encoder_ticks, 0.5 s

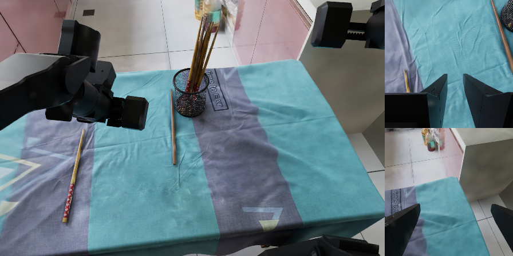R joints -20 69 75 -45 0 -1, 329 -350 287, 72 -26 -64, -33 -94 2, 86. L joints -18 96 70 -38 0 3, 382 109 106, 42 -14 -90, -34 -94 -2, 18. Camera 14 8 550, 56 -13 -82, -20 -98 1
1822,2838,2900,1531,2048,2035,86,1846,3143,2847,1620,2046,2078,18

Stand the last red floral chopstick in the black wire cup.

1822,2838,2900,1531,2048,2035,86,2006,3239,2883,1408,2046,2103,20
